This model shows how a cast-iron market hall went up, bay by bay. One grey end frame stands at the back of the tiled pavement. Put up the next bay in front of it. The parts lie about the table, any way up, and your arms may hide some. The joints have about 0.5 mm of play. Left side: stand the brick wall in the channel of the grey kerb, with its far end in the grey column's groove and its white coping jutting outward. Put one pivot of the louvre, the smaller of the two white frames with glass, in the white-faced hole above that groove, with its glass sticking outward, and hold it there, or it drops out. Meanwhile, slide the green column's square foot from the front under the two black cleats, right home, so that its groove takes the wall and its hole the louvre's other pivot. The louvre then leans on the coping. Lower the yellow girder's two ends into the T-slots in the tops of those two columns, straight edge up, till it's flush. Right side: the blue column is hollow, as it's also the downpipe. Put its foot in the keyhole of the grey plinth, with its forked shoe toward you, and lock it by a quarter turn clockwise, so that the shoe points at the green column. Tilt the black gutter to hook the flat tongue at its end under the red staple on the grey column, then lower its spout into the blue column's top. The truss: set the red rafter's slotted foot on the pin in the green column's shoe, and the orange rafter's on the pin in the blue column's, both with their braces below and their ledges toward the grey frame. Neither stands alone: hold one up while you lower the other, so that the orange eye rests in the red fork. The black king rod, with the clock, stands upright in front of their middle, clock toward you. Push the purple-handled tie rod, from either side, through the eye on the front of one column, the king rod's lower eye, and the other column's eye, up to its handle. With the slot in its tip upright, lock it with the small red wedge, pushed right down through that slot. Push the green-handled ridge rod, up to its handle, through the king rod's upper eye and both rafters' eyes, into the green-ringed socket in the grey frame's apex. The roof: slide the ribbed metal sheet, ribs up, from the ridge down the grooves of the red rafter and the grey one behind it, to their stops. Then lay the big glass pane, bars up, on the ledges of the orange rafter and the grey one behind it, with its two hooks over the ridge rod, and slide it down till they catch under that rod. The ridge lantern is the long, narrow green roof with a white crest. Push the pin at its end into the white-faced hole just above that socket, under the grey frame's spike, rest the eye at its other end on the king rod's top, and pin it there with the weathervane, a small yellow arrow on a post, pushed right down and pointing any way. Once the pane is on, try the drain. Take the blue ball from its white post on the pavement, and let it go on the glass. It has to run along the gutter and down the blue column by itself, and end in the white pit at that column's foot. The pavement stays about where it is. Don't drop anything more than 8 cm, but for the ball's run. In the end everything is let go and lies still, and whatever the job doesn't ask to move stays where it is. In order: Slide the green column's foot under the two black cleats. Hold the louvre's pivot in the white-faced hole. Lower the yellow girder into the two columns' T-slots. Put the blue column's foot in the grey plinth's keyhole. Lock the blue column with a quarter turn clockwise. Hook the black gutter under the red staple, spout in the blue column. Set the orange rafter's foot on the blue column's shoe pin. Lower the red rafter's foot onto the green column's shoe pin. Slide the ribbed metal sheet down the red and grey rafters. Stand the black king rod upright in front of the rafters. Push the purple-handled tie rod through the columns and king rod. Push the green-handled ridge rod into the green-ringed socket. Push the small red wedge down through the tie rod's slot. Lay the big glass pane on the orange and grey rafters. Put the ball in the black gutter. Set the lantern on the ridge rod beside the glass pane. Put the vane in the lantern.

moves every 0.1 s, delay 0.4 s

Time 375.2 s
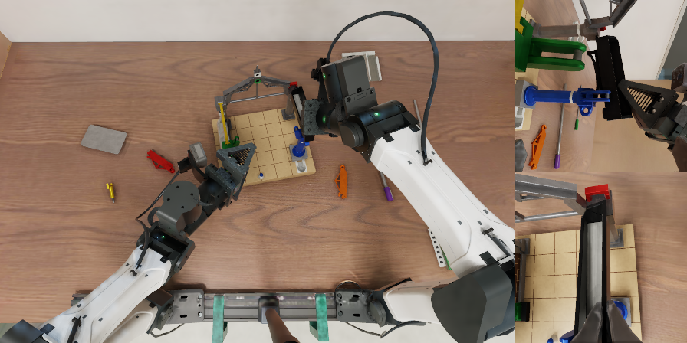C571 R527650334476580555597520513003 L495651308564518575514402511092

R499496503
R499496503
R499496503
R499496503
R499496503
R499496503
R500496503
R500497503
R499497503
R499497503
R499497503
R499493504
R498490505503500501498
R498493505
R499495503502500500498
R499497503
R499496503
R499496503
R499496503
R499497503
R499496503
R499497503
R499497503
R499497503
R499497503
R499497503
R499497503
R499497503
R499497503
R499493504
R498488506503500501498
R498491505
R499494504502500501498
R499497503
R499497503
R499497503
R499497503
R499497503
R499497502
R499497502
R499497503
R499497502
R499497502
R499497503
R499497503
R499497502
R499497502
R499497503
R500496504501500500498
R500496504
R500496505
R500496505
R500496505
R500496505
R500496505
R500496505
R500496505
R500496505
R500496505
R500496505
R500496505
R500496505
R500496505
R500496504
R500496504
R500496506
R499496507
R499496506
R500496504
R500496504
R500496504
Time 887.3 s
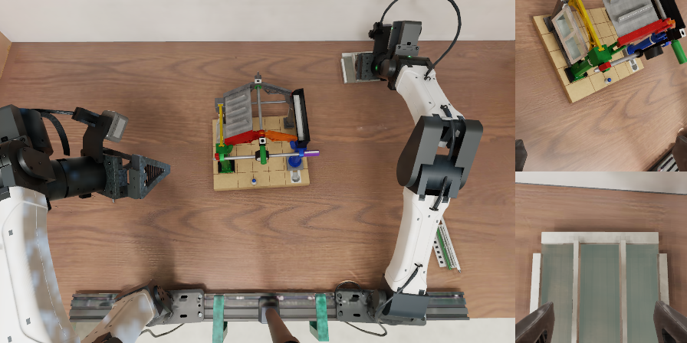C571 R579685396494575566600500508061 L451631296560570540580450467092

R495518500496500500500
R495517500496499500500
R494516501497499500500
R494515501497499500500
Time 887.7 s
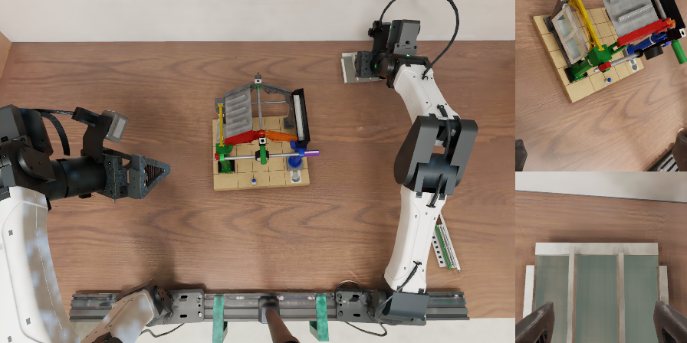C571 R579687399495574567600500507061 L451631296560570540580450467092

R494515498497499500500
R494514497497499500500
R494513497496499500500
R494513497497499500500
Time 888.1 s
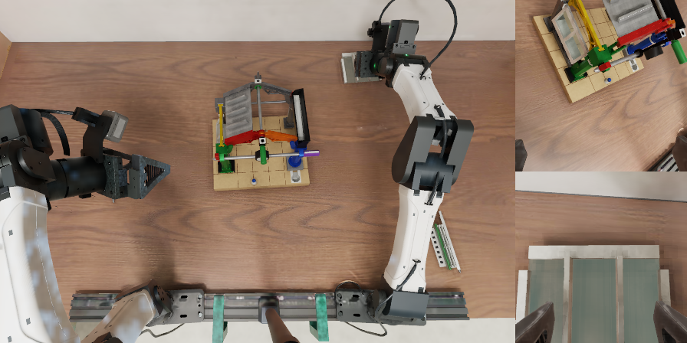C571 R579688400495574567600500507061 L451631296560570540580450467092

R494513497497499500500
R494513497497499500500
R494513497497499500500
R494513497497499500500
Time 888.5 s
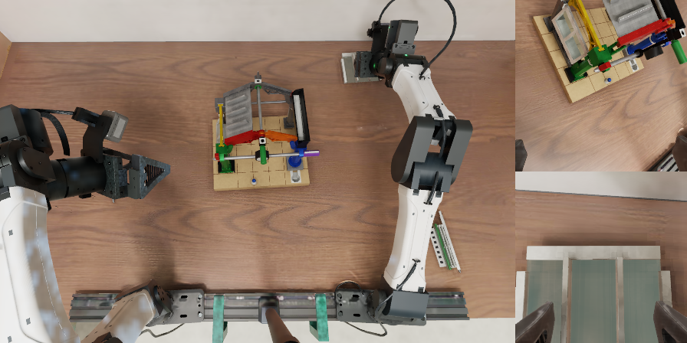C571 R579688400495574567600500507061 L451631296560570540580450467092

R494513497497499500500
R494513497497499500500
R494513497497499500500
R494510497
R495505498
R496502499
R497501499
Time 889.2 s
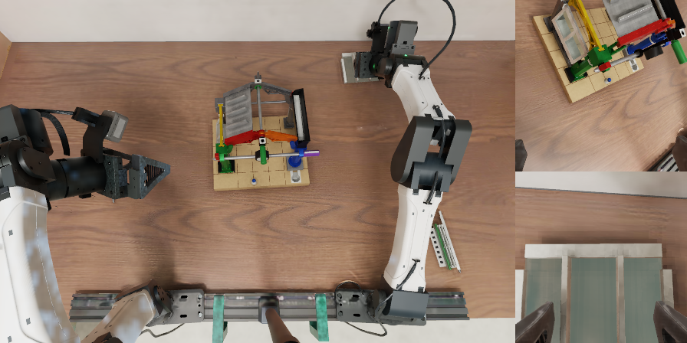C571 R579690400495575566600500507061 L451631296560570540580450467092

R497501499
R497500499
R497500500
R497500499
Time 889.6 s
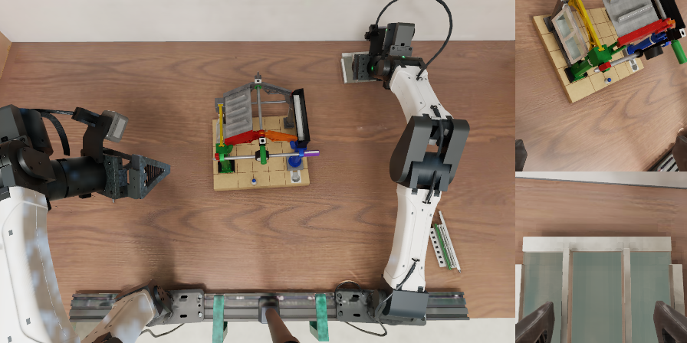C571 R579691399495576565600500508061 L451631296560570540580450467092

R497500500
R497500499
R497500500
R497500499
R497500500
R497500499500500499460
R497500500500500499460
R498500499499500499460
R498500499499500500460
R498500499500500500460
R497500500
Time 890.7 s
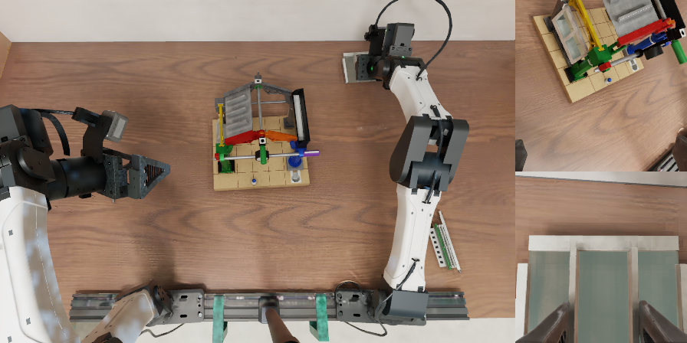C571 R579691399495576565600500508041 L451631296560570540580450467092

R497500500
R498500499
R498500500
R498500499
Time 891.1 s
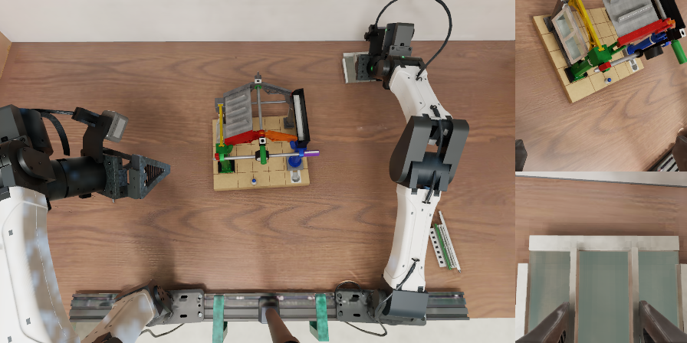C571 R579691399495576565600500507041 L451631296560570540580450467092

R498500499
R498500499
R498500499
R497500500
R498500499
R498500499
R498500499
R498500499
R498492499
R498483499
R498463497499501499490
R498444495499502498490
R500425492502507496490
R502429499507506496490
R504415496509509494490
R505426499509507496490
R507418491508510494490
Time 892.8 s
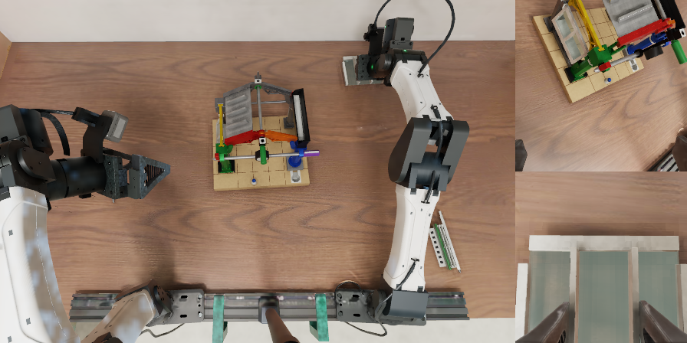C571 R578688394497582556600500506041 L451631296560570540580450467092

R507411484508512493490
R507421488508510494490
R506413486511511493490
R507430490510508495490
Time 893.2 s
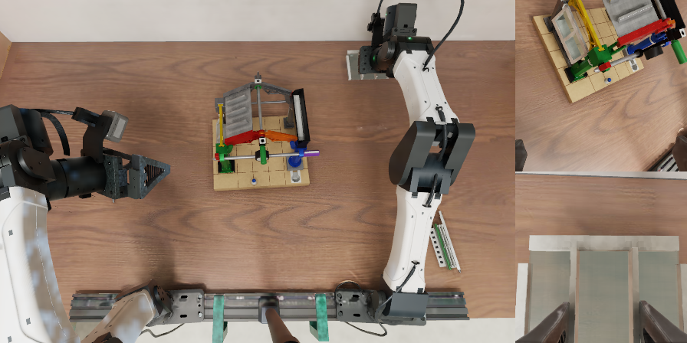C571 R578677391505583556600495499041 L451631296560570540580450467092

R508427480508510494490
R502427474507506496490
R496422469507502497490
R495430479509500498490
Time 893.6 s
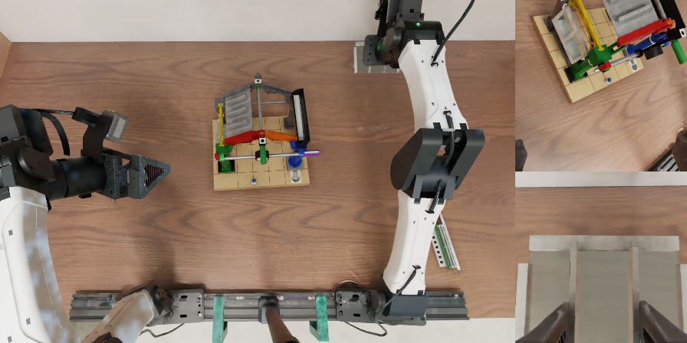C571 R578662386515582555599489490041 L451631296560570540580450467092

R487439477509492500490
R479452472506485502490
R473459467504480504490
R468457467506477505490
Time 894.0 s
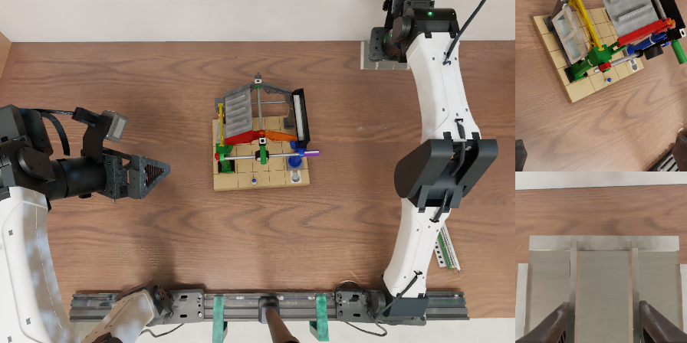C571 R577647379519581556598486487041 L451631296560570540580450467092

R471460472507479504490
R470464470507478504490
R470467468507478504490
R472470469506479504490
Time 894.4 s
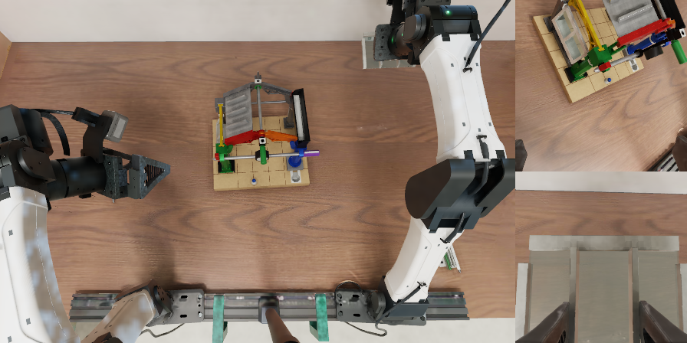C571 R572639370510580559599488499041 L451631296560570540580450467092

R472469467507479504490
R471470464508478504490
R473473465508479504490
R472473463509478504490
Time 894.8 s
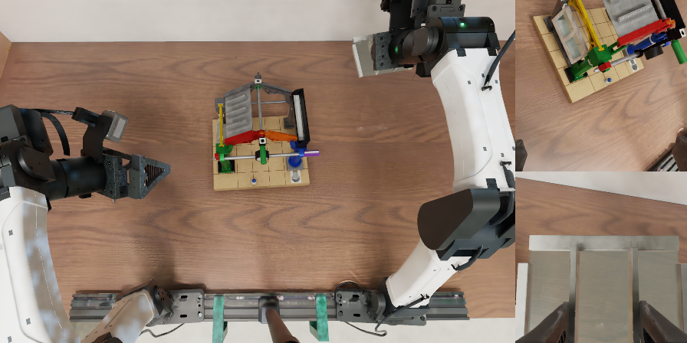C571 R564633361496579562598492516041 L451631296560570540580450467092

R471475461509478504490
R473478462508479504490
R472478461509478504490
R473480459510478504490
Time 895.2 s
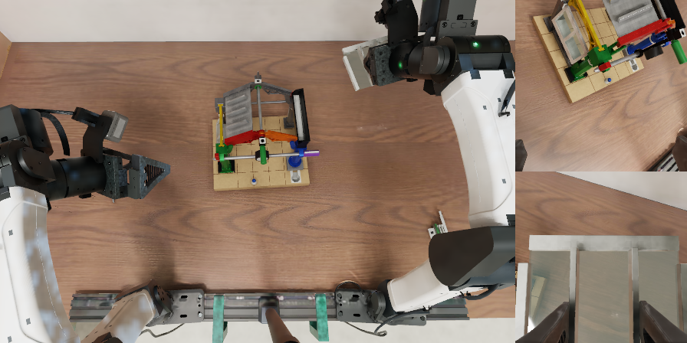C571 R558629351483576563595495532041 L451631296560570540580450467092

R474483460509479504490
R470483462509477505490
R467484465509474506490
R462485475506472508490
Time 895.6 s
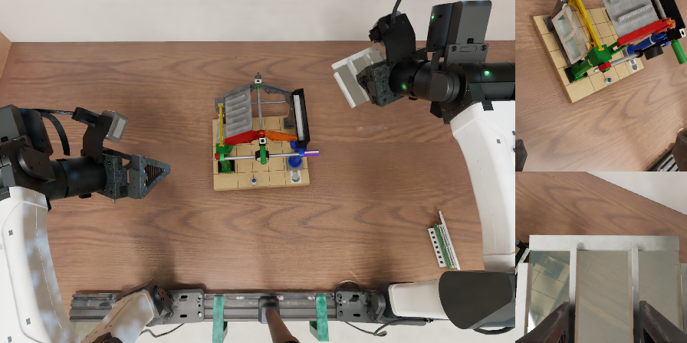C571 R552627339469572562588496548041 L451631296560570540580450467092

R459485485504471509490
R458484490502471511490
R458481496503471512490
R459476496504471514490
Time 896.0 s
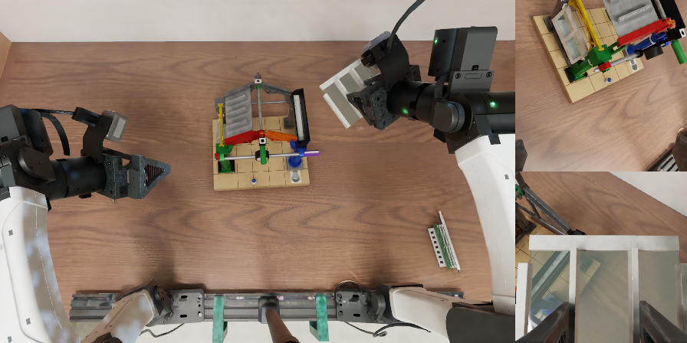C571 R544625330454567558577497564041 L451631296560570540580450467092

R459473494505471515490
R461472493506472517490
R462471493506472518490
R464470492505473520490
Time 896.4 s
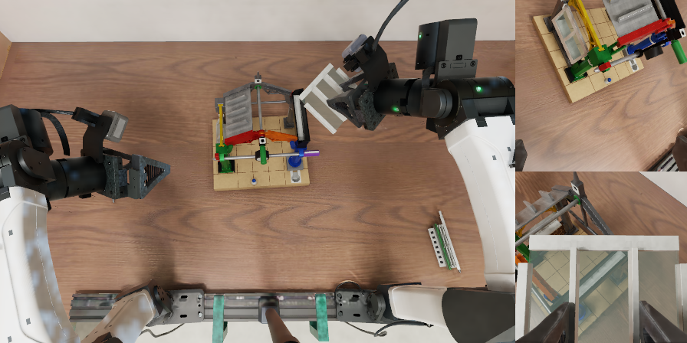C571 R534625330436565542559507580041 L451631296560570540580450467092

R465469492506474521490
R470475493507476520490
R474479495508477518490
R484495501510479511490
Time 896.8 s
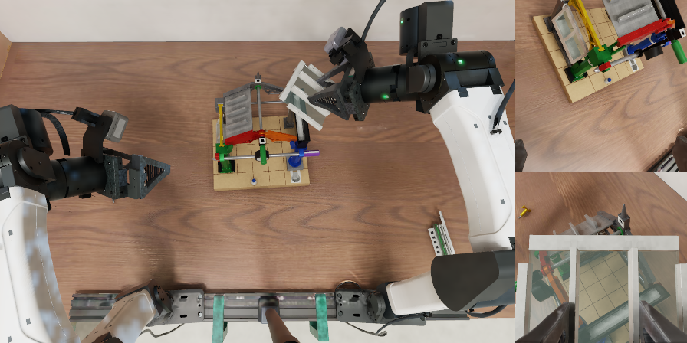C571 R523623330420556524537514592041 L451631296560570540580450467092

R493509507513482506490
R498511508515485504490
R500512506516486502490
R502508506515488502490
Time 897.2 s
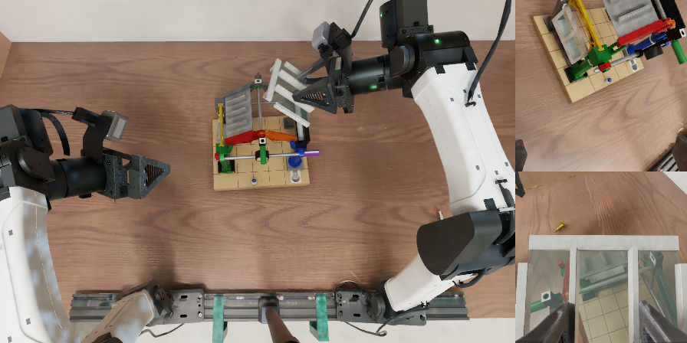C571 R516623330411545507517519597041 L451631296560570540580450467092

R502507506515489502490
R503506506513491502490
R501504504510493502490
R498501503508495503490
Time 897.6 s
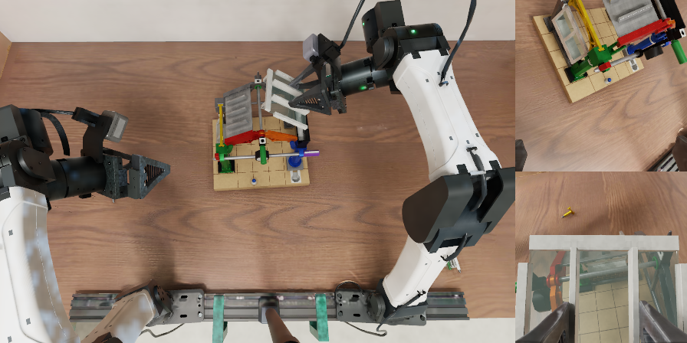C571 R516633333412547498504511599041 L451631296560570540580450467092

R497498502507497503490
R496498500505497503490
R495501497503497503490
R495500496502497503490
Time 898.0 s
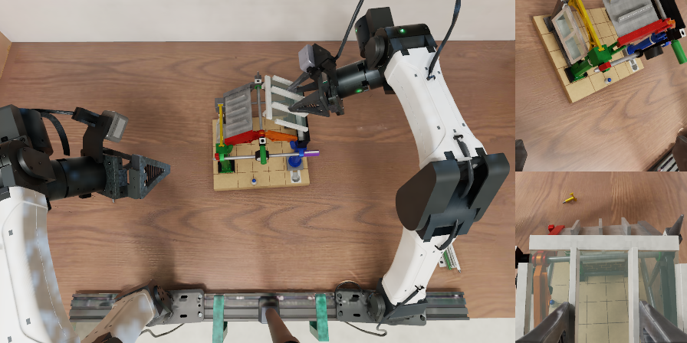C571 R516638334413549495497504600041 L451631296560570540580450467092

R495501496501498503490
R494500497501498504490
R495499496500498504490
R496495496500499504490
